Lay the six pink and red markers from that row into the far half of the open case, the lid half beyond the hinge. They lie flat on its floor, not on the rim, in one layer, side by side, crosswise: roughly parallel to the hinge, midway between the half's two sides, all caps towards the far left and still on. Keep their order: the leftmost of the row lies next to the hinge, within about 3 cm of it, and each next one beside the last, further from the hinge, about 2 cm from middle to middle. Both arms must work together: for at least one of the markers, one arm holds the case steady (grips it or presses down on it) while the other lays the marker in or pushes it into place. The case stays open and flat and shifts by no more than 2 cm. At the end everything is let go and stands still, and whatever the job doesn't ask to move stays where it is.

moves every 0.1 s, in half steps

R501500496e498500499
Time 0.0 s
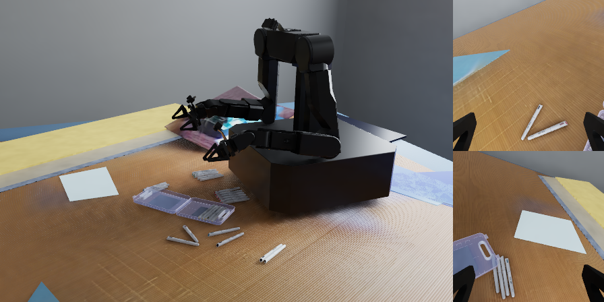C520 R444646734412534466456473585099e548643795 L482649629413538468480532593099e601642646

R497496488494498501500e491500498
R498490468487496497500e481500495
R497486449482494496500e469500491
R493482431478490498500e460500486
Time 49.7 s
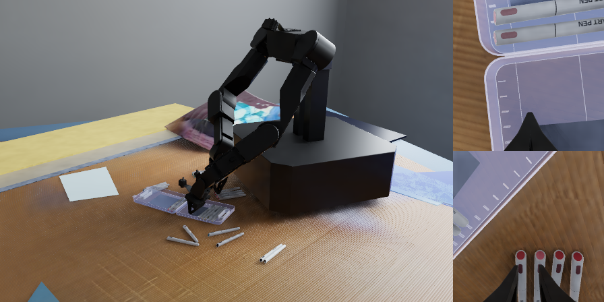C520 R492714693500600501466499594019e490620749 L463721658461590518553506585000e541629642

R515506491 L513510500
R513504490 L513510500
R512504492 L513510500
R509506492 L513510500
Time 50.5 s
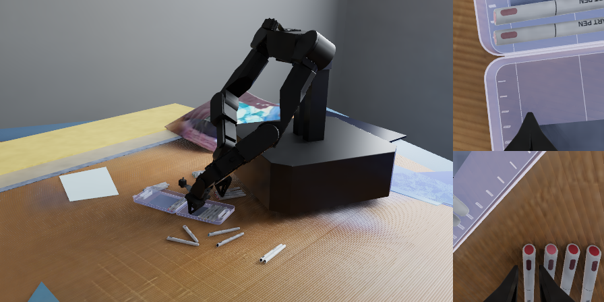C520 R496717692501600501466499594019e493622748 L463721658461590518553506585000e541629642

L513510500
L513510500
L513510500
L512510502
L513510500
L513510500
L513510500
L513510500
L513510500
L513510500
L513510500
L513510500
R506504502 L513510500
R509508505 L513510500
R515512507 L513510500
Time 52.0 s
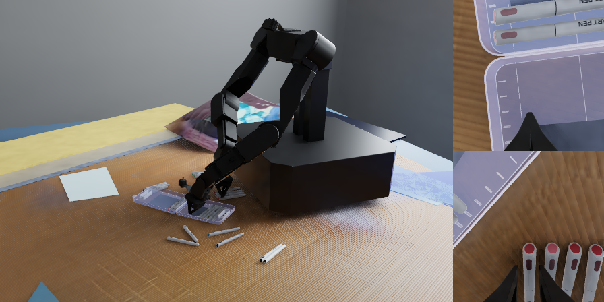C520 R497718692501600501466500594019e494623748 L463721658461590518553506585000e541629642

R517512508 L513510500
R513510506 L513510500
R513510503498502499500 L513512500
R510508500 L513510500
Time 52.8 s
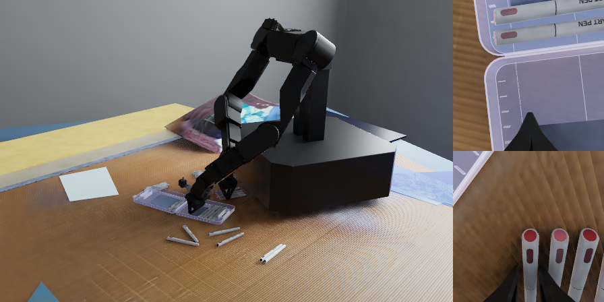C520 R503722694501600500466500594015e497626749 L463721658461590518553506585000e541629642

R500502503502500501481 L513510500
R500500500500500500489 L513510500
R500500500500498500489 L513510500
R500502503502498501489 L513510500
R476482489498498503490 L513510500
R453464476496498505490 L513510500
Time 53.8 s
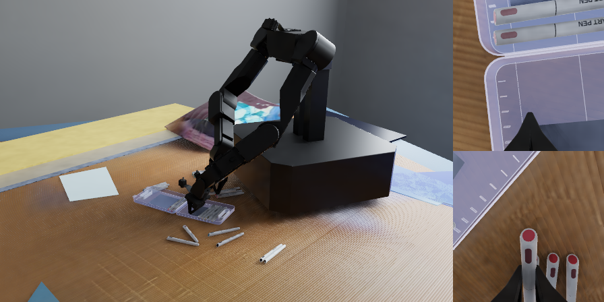C520 R491716696499600501466499594011e490620752 L463721658461590518553506585000e541629642

R451470523500468500490 L513510500
R424466529499464504490 L513510500
R416476541502470504490 L513510500
R442490541505480504490 L513510500
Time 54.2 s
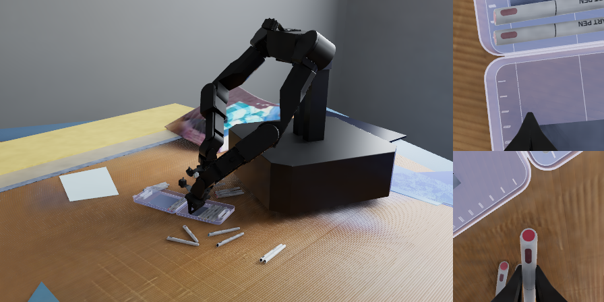C520 R480711700499600500446500584011e482612755 L463721658461590518553506585000e541629642

R445494538503476502490 L513510500
R435496540502466501490 L513510500
R432494543505482507490 L513510500
R423498549507484508490 L513510500
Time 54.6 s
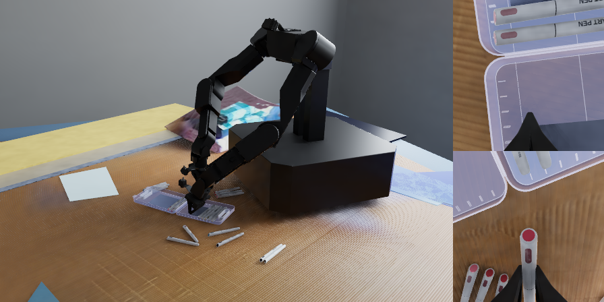C520 R472711704500600499430501572011e478607757 L463721658461590518553506585000e541629642

R435506540503470502490 L513510500
R442502538503484505490 L513510500
R439504528503488505490 L513510500
R451512507499478502490 L513510500
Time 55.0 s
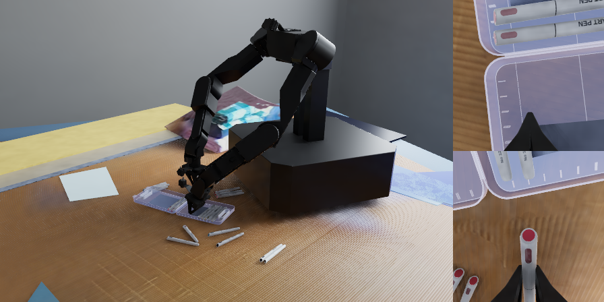C520 R465714708501600498419502558011e477606756 L463721658461590518553506585000e541629642

R462530519503490502490 L513510500
R485542522504500501490 L513512500
R502540520 L513510500
R508532519 L513512500
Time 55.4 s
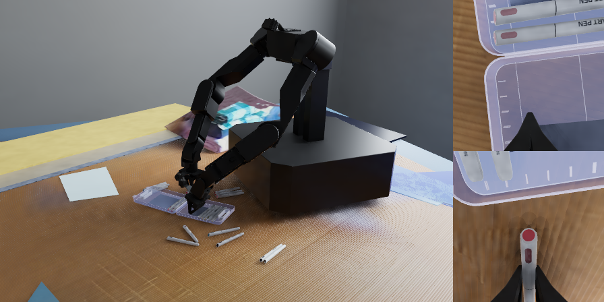C520 R463720711501600500418501557011e479609753 L463721658461590518553506585000e541629642

R497512508 L513510500
R492504501 L514510498
R494502501502500501520 L513510500
R496500502502500501520 L513510500
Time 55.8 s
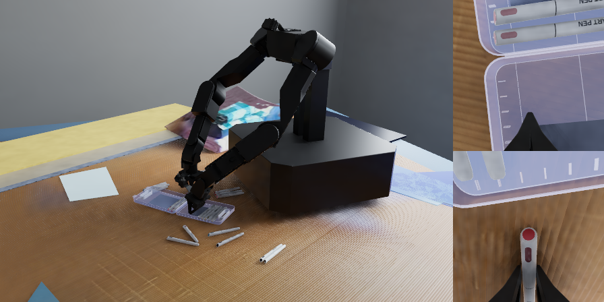C520 R462721711501600500418501557020e480610752 L463721658461590518553506585000e541629642

R499500502500498500516 L513510500
L513510500
R499500504 L513510500
R498500503 L513510500
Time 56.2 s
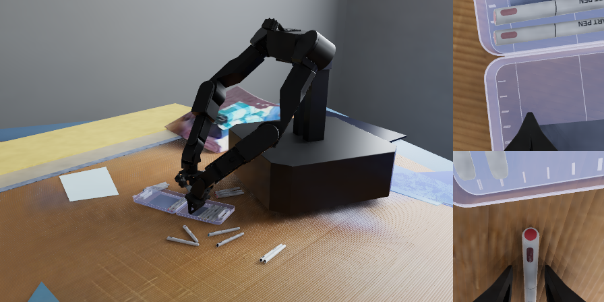C520 R462722711501600500417501556029e480609752 L463721658461590518553506585000e541629642

L513510500
R467476507500502503531 L513510500
R434454512499506504531 L513510500
R444456509494504508517 L513510500
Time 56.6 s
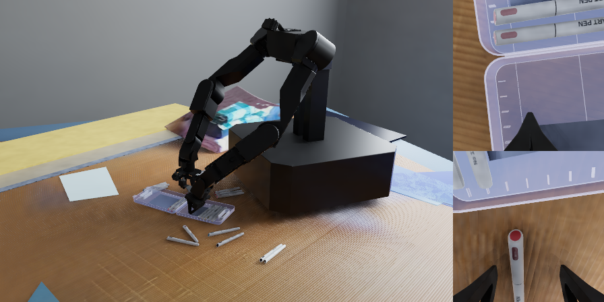C520 R456718712498600500418499557058e479608753 L463721658461590518553506585000e541629642

R468470515490504510500 L513510500
R533498523483500505500 L513510500
R569514526479498504500 L513510500
R575512534475498506500 L513510500
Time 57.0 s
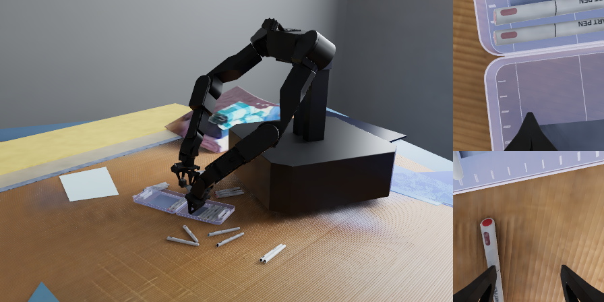C520 R456717718488599489419497559059e476606765 L463721658461590518553506585000e541629642

R562502534471496510500 L513510500
R550488530470498512500 L513510500
R542488531470500515500 L513510500
R546494529473498512500 L513510500
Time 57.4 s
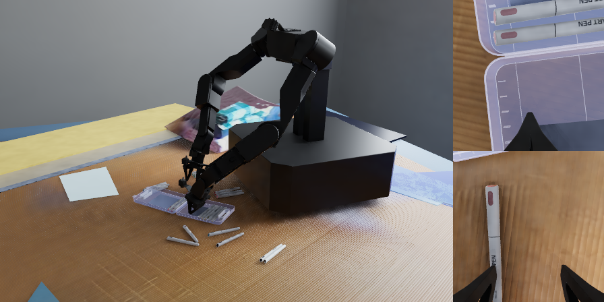C520 R462716726474592469419497558059e478608781 L463721658461590518553506585000e541629642

R544498528477498510500 L513510500
R539496503479498507500 L513510500
R536496483481498505500 L513510500
R527498466485496503500 L513512500
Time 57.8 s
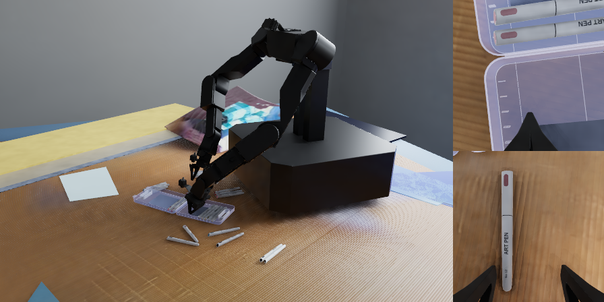C520 R467717728469585458418498558059e482610788 L463721658461590518553506585000e541629642

R523504467490498500500 L513510500
R512504469492498501500 L513510500
R508504473493498499500 L513510500
R497506488 L513510500
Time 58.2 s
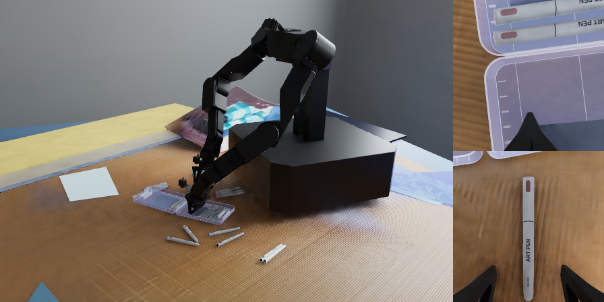C520 R470718724469583454417501556059e483613786 L463721658461590518553506585000e541629642

R489508494498504503500 L513510500
R495508496499502502487 L513510500
R510512497500500497487 L513510500
R509510502501500498493 L513510500
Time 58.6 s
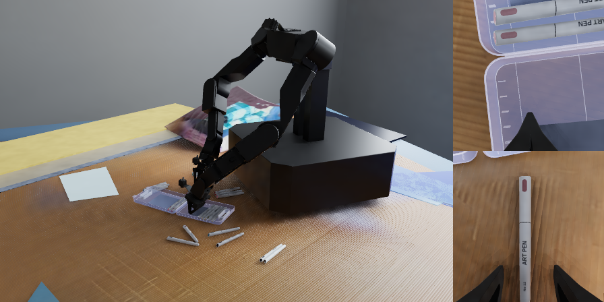C520 R469719724468583454417500556046e484614786 L463721658461590518553506585000e541629642

R507508501 L513510500
R507502495 L513510500
R504502495 L513510500
R504502495 L513510500
R502500497 L513510500
R504500495 L513510500
R504500495 L513510500
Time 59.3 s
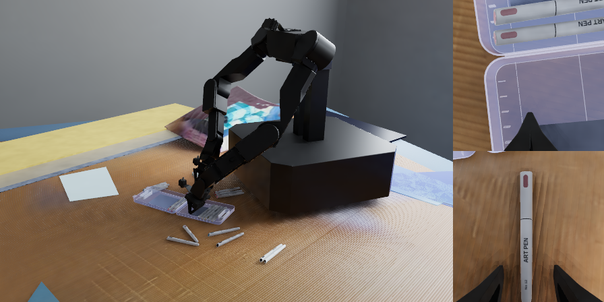C520 R470720724469583454417500556046e484614786 L463721658461590518553506585000e541629642

R504500495 L513510500
L513510500
L513510500
L513512500
L513510500
L513510500
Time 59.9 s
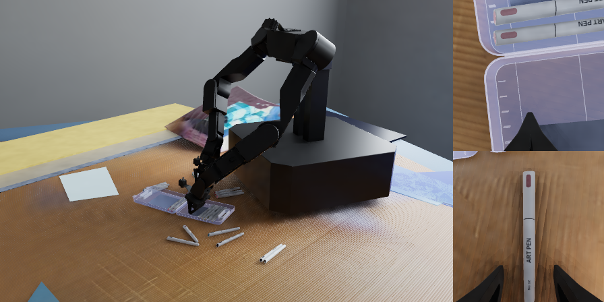C520 R470720724469583454417500556046e484614785 L463721658461590518553506585000e541629642

R503504505501500498484 L513510500
R507508511505500497484 L513510500
R504506511505500497463 L513510500
R501502506501500498471 L513510500
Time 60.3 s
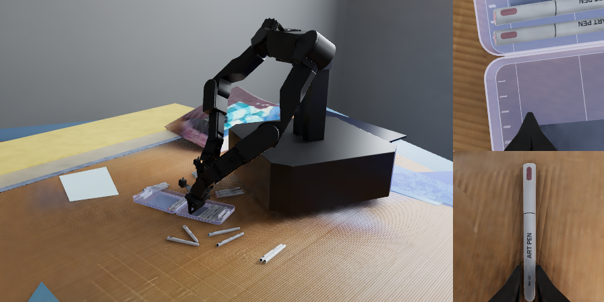C520 R471721724470584455417501556012e484614785 L463721658461590518553506585000e541629642

R498500503500500500486 L513510500
R499502504502500501490 L513510500
R498502506502500501490 L513510500
R499500502500500500490 L513510500
R480478512500502503490 L513510500
R461454523501504506490 L513510500
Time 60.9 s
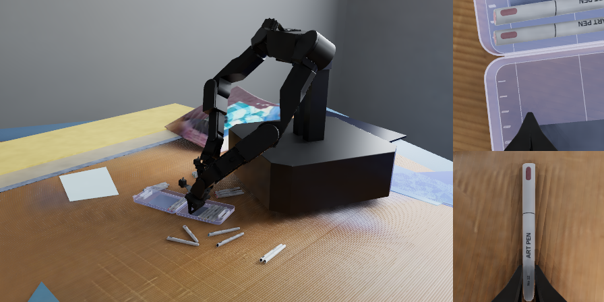C520 R471720725470585456418500557011e483613786 L463721658461590518553506585000e541629642

R457438506499500504490 L513510500
R457438489499496504490 L513510500
R463452453498492503490 L513510500
R467464435497490500490 L513510500
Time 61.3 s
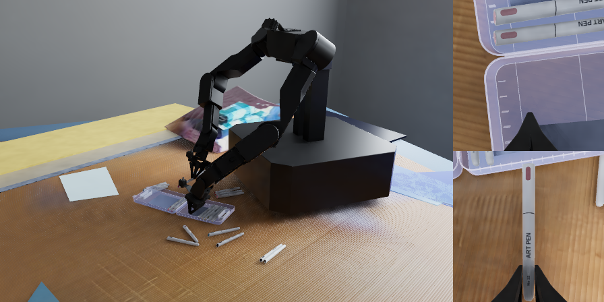C520 R462711724469585457417498555011e479607788 L463721658461590518553506585000e541629642

R462470426496490502490 L513510500
R461478449496494505490 L513510500
R448484469 L513510500
R439486467500498503490 L513510500
